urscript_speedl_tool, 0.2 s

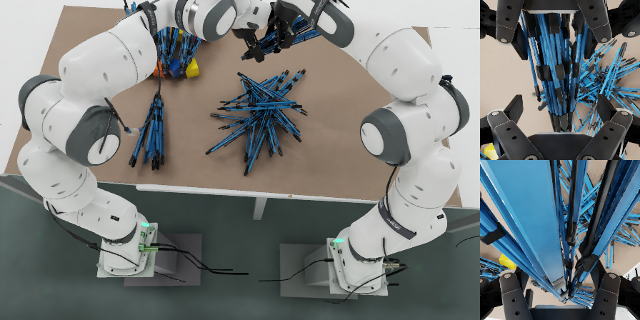R 106 828 739, -24 97 -9, 35 0 -94, 67. L 53 834 715, 31 95 11, 34 0 -94, 88. Camera 1097, 0 93 38, 100 0 0

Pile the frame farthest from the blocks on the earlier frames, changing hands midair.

speedl(in_tool([0.000, -0.011, -0.001, 0.00, 0.00, 0.00]), a=5) # right
rq_move(176) # right
speedl(in_tool([-0.004, -0.004, -0.004, 0.00, 0.00, 0.00]), a=5) # left
rq_move(0) # left
